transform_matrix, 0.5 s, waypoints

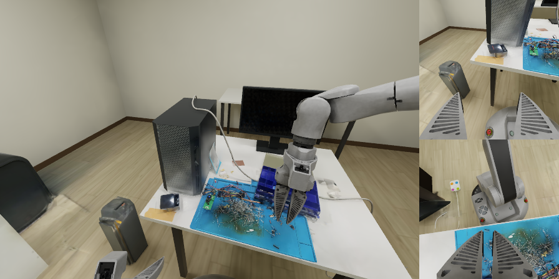R 226 -208 164, -24 11 -97, 41 91 0, 19. L 147 233 67, 76 2 -65, 2 -100 -1, 119. Base. Camera -115 24 641, 87 0 -49, 0 -100 0
right matrix: -0.881 0.410 -0.238 0.226 0.395 0.912 0.107 -0.208 0.261 0.000 -0.965 0.164; gripper: 0.019
left matrix: 0.648 0.016 0.762 0.147 0.000 -1.000 0.021 0.233 0.762 -0.013 -0.648 0.067; gripper: 0.119
base: 0.000 0.000 0.000

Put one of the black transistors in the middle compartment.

right matrix: -0.881 0.410 -0.239 0.227 0.396 0.912 0.106 -0.208 0.261 -0.001 -0.965 0.164
left matrix: 0.648 0.016 0.761 0.147 0.001 -1.000 0.020 0.233 0.761 -0.012 -0.648 0.067
base: 0.025 0.001 0.010
